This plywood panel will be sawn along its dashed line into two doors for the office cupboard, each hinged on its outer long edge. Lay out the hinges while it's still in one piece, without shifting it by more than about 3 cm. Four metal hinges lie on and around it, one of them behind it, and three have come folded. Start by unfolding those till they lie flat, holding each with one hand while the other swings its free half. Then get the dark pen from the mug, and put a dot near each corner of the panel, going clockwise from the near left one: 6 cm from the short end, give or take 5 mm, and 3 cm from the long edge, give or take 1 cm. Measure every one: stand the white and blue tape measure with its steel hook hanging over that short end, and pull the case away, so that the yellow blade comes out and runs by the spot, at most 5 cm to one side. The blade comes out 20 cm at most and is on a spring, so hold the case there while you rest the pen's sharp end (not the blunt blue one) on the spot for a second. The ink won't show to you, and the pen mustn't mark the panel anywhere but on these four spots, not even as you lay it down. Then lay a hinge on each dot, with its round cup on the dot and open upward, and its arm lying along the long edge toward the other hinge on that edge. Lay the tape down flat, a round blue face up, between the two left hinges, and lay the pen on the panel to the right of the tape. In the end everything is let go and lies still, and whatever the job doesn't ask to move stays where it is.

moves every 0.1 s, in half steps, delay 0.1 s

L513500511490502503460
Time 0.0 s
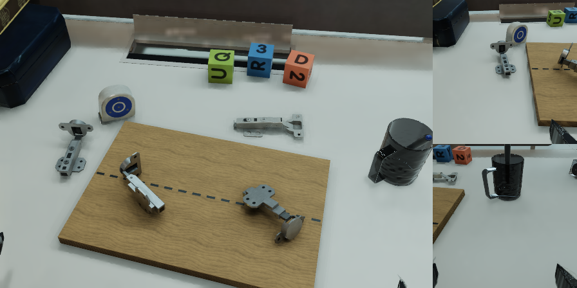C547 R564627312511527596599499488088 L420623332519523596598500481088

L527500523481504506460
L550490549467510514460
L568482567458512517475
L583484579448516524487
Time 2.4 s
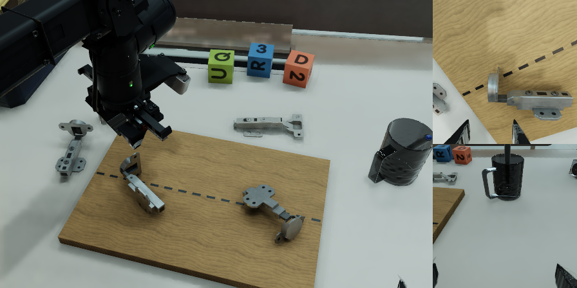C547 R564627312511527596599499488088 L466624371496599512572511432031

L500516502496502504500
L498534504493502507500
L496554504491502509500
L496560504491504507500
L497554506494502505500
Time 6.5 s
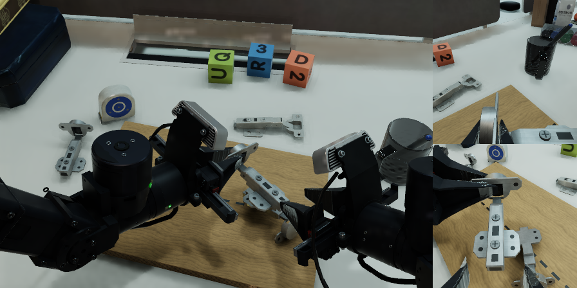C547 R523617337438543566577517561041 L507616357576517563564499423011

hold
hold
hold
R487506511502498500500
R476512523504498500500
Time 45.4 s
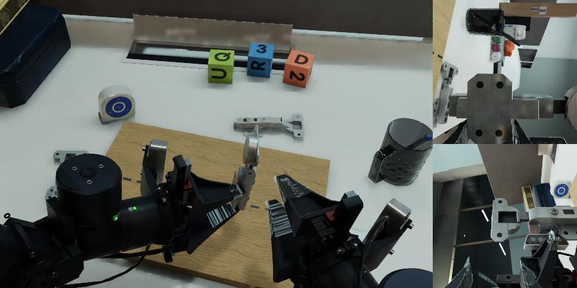C547 R514595325459498591484599495036 L506616338590519540517402509032

R483500530500506500500
R480494538
R482488540502504504500
R484490534
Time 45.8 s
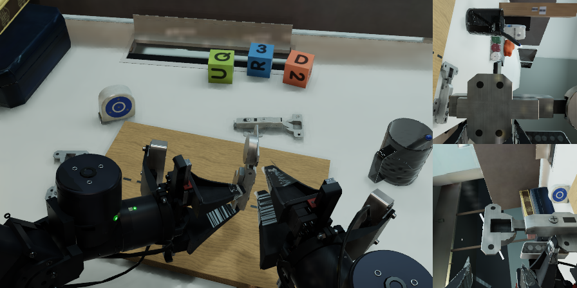C547 R510596330462500592485599494036 L506616338590519540517402509032

R489490529
R493494525
R490498521500498502500
R493496511
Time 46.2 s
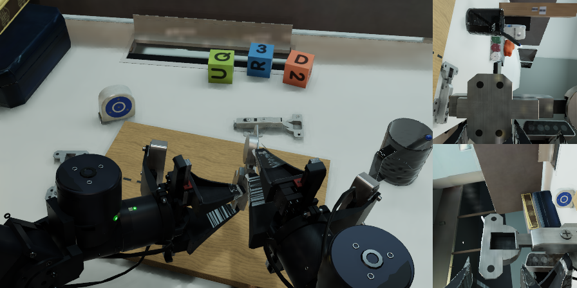C547 R508597336463499593485599495036 L506616337590519540517402509032

R496488502
R498490500502498502464
R498494500500500502464
R498498500500498502479
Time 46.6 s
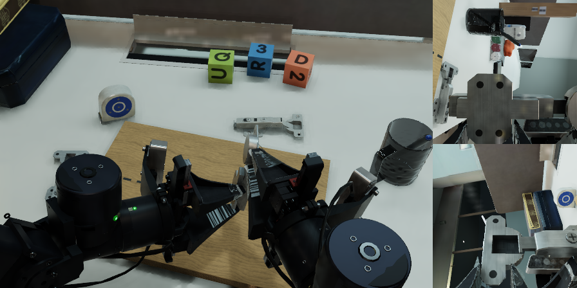C547 R508595336463498593484599495020 L506616338590520540517402509032

R498498500500498500484
R498498500500498500484
R498500500500498500484
hold
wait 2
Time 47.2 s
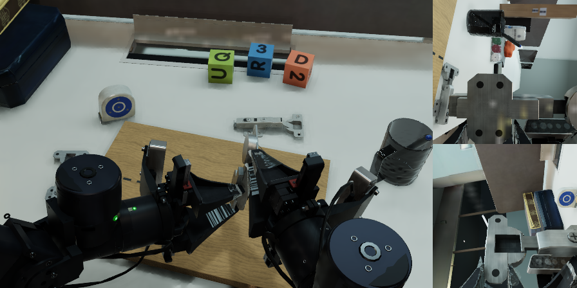C547 R508595336463498593484599495017 L506616338589520540517402509032

hold
L502500498500502500522
L502500498500502498522
L500500498500502500519
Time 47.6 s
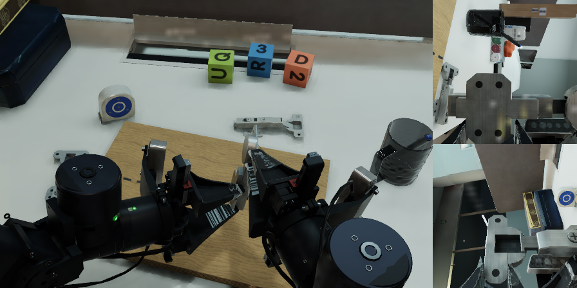C547 R508596336461499592485599495018 L506615337590518539516402508050

R502494500 L496508504
R502494500 L496512504
R502494500 L496510504
R502494502 L496508504
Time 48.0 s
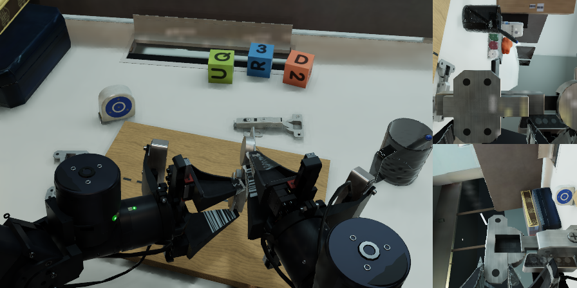C547 R508596336461499592485599494018 L506615337590518539516402508053

R502496502 L498506504
L498504502
L496494500502498500500
L494486499504498498500
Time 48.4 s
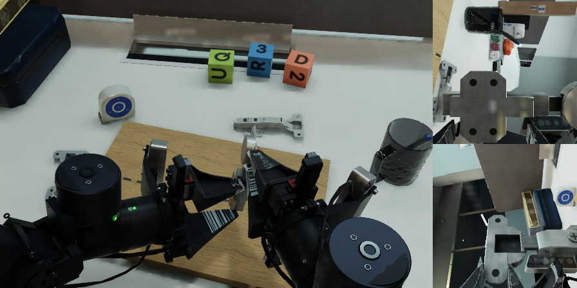C547 R508596336462499592484599495018 L506615337590519539517402509053

L479484490
L466486484
R498510498499504488490 L453490491502498502500
R496518496499506474490 L445496498501494508500
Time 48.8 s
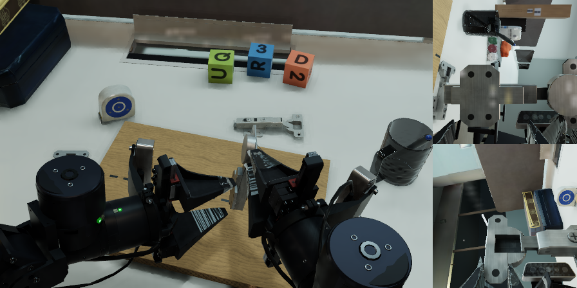C547 R508595336463498593485599496018 L500612336589518542516402507053

R488538497499506452490 L441516535501482526535
R482554500497506436490 L441532569502472540535
R476566503496506424490 L437540604504462554522
R475570507497506418490 L436538614505460562500
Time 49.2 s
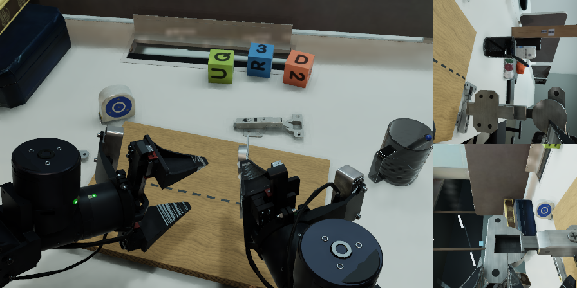C547 R505601336467509594513599495018 L491615345579531553531405509085

R469576508496504408490 L428540631504458574500
R466582506495500402490 L419548642502458586500
R468580502493498404490 L416546634500464587500
R472578499494496408490 L421542619495470583500
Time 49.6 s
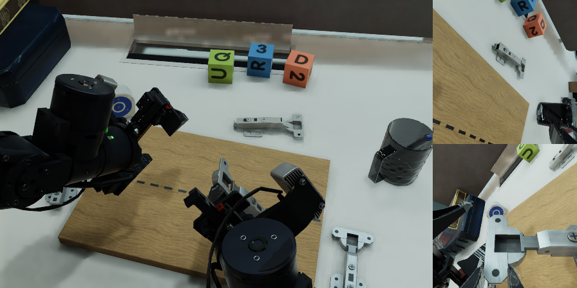C547 R498615338476526594562578494018 L478620371542556571566427519087

R472576497494494412490 L426536611491476581500
R473576497494494412490 L426534611487480582500
R473580497495492416490 L423532607483482582500
R475582497495492420490 L423532603479484583500
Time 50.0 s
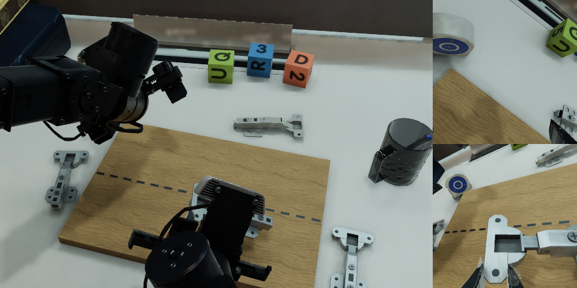C547 R489630338489539591595531497018 L465626398494570571590473534087

R484578498495494438490 L434526578481488568500
R494570497497498454490 L446522554482492556500
R504552500499500472490 L465508526488496534500
R508540499500502486490 L480502504492498519500
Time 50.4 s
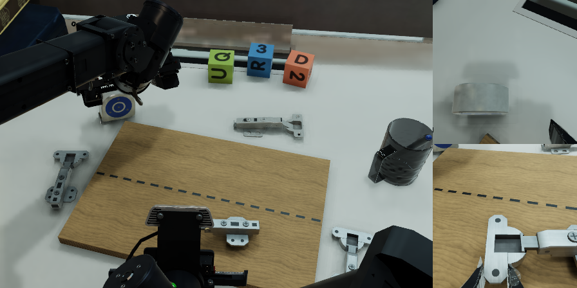C547 R485644337497544590600503502018 L456630412466570563591508540087

R510520499501504494490 L490498497497498508500
R512514499501504494490 L494498499
R512512497499502494490 L496500496
R512510497499502494490 L496498496
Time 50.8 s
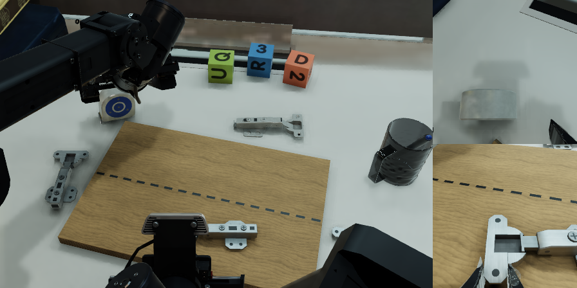C547 R485645338498542591600502502018 L455630412465570562591511540087

R511510495497502494490 L496498496
R511510495497502494490
R511512495497502494490
R511510495497502494490
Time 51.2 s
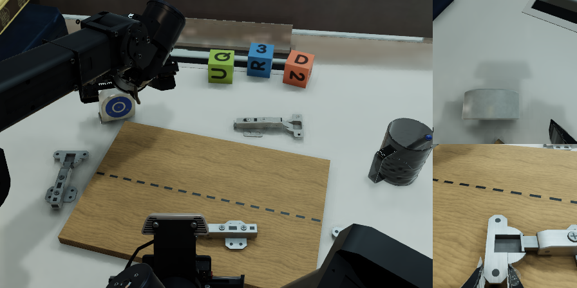C547 R485645338498542591600502502018 L455630411463569562591512540087

R510508497
R506506497
R506506497
R506506497
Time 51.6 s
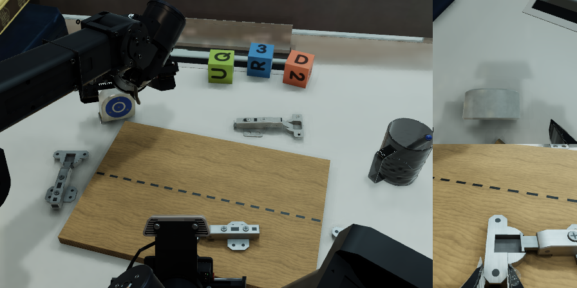C547 R486646337499543591600501501018 L455630411463569562591512540087

R504506498
R502504498
R502504498
R502504500
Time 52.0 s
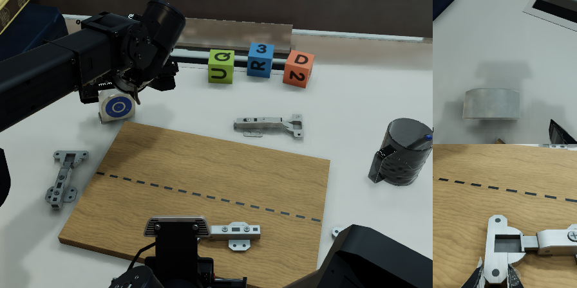C547 R486646337499542591600500501018 L455630411463569562591512540087

R500504498
R500504498
R500504498
R500504498
R500504498
R500504500
hold
R498504498
R498504498
hold
R500504500500500500519 L495514507
R500502500500500500519 L489532511500502500500
R498498502502500500516 L484548518
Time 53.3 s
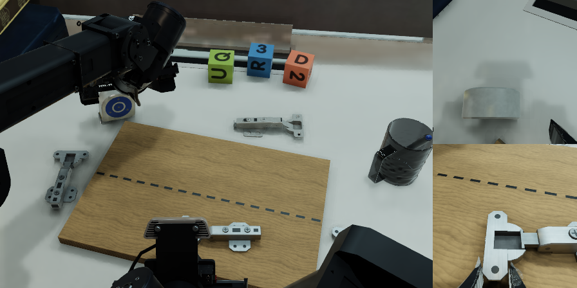C547 R488647337501543590600498500033 L454633411463569562591513540087

R490496501 L481554524502506498500
R490494501 L487548526502506498500
R490490499 L494544521
R491482495 L500534516
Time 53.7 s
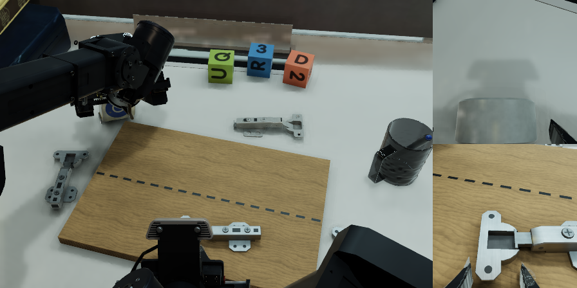C547 R488647337501543590600498500036 L450641415463569563591512540087

R493474489 L501538510
R496456478 L503522506
R499440474504504504500 L505506506
R502438482507506505500 L504500504
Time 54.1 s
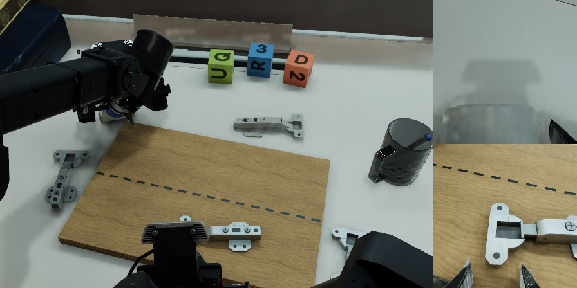C547 R486645333498547588600497504036 L450645416463569563591513539087

R507448491509508505500 L502502504
R508462501511510505500 L502504502498502498460
R507468505511510505500 L502504502498502498460
R505472508510508503500 L502504502498502498460
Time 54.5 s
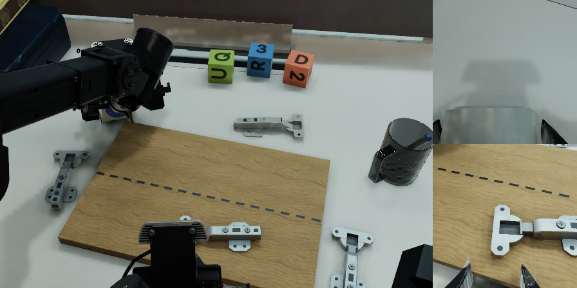C547 R486641330497548588600498504036 L450644416464569563591512539064

R503472510512508503500 L502506504500502498460
R503470510513508505500 L502506502500502498460
R503470510513508505500 L502504502500502498460
R514460500509502507540 L502486502
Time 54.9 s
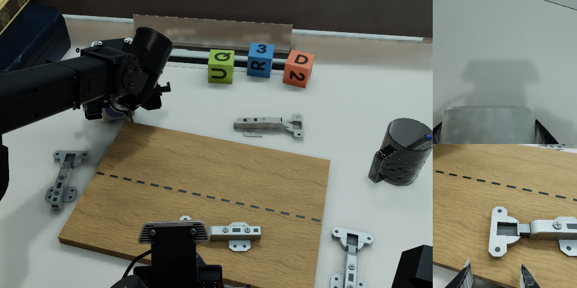C547 R487639330499545589600498502036 L450644416464569563591512539064

R527452491507498507540 L502466502502500496490
R559446473504490504538 L509442489504504498490
R580446461502482500518 L516422478506506499490
R593440453502478500507 L535412456506514501490
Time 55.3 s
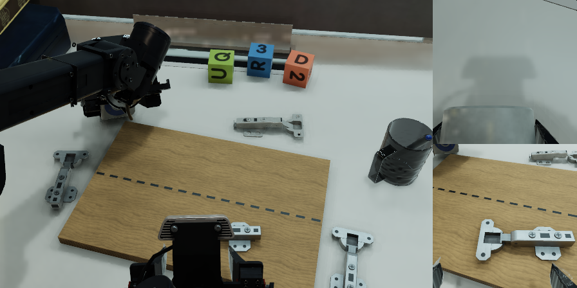C547 R497628326492542590600502507087 L451639414467570563592511536064

R597438449502474498500 L555422437506522501490
R601442447499474494500 L572446420504530502490
R600444445499474492500 L577458415504532500490
R585458450497476490500 L572468422506530499490
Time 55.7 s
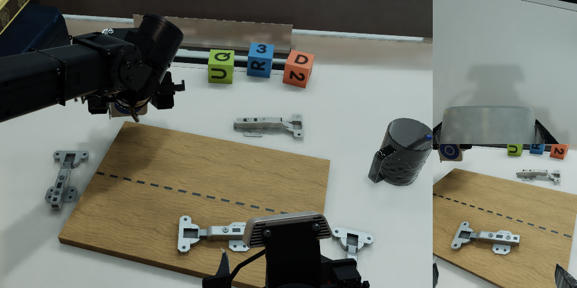C547 R517613316479538590598504521087 L463630399478571567597512520064

R572472456495478491500 L567476430506528499490
R549488466493480489500 L567498430506528499490
R533492474493484491500 L570516424506530499490
R514500484495488492500 L560534439504524500490
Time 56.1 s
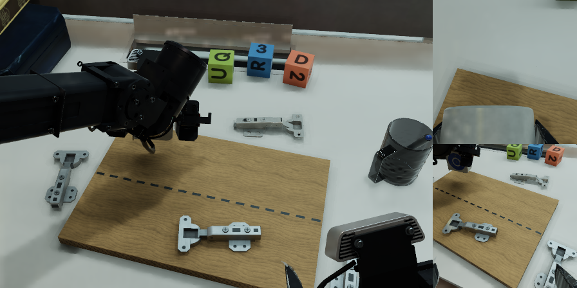C547 R528608310473540587596502529087 L474631386489571570599512503064

R501502492498492496500 L544542459504516500490
R494500499 L519532488506506499490
R496498500 L504526502
R496498500 L501512508
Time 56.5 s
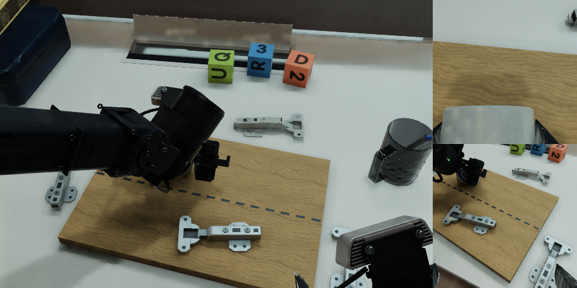C547 R530609309471542586595500532087 L482640378497570571599512493064

R496498500 L500508504
R496498500 L500508500
L498508498
L498508498
